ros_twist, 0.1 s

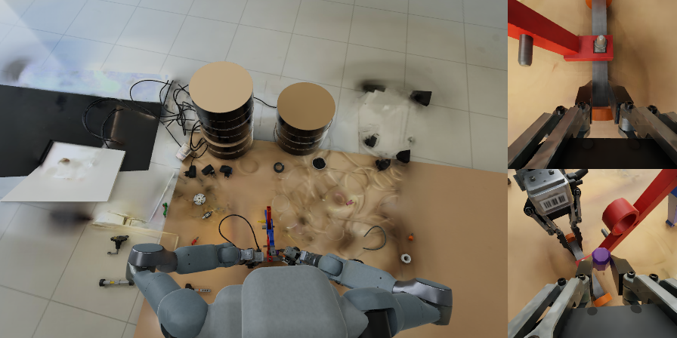R 239 -63 104, 31 64 -71, 90 -44 0, 21. L 222 13 17, 0 -51 -86, -100 0 0, 18. Camera 66 52 1517, 40 -2 -92, -5 -100 0

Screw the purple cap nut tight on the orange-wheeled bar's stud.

right_twist: {linear: {x: -0.022, y: 0.048, z: -0.042}, angular: {x: -0.02, y: -0.01, z: 0.10}}
right_gripper: {position: 0.000}
left_twist: {linear: {x: 0.000, y: 0.000, z: 0.000}, angular: {x: 0.00, y: 0.00, z: 0.00}}
left_gripper: {position: 0.000}
